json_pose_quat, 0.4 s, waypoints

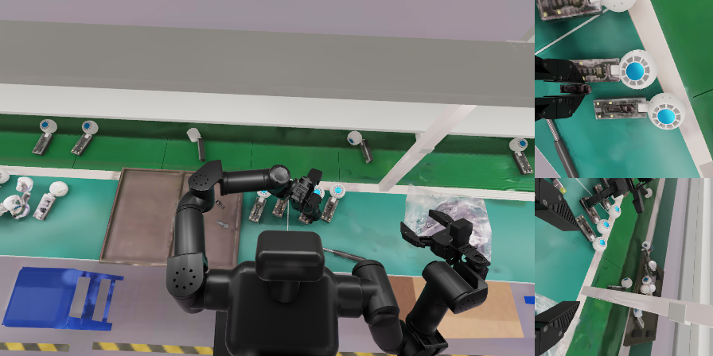R 265 -445 270, 73 34 -59, 40 -91 -2, 108. L 314 -142 55, -13 -23 -96, -45 -85 26, 17. Camera -33 44 1276, 39 0 -92, 3 -100 1
{"right": {"position": [0.265, -0.445, 0.270], "rotation": [0.102, -0.874, -0.180, -0.439], "gripper": 0.108}, "left": {"position": [0.314, -0.142, 0.055], "rotation": [0.129, 0.962, -0.238, -0.033], "gripper": 0.017}}

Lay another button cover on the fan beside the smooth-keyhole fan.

{"left": {"position": [0.326, -0.137, 0.056], "rotation": [0.129, 0.963, -0.235, -0.031], "gripper": 0.005}}
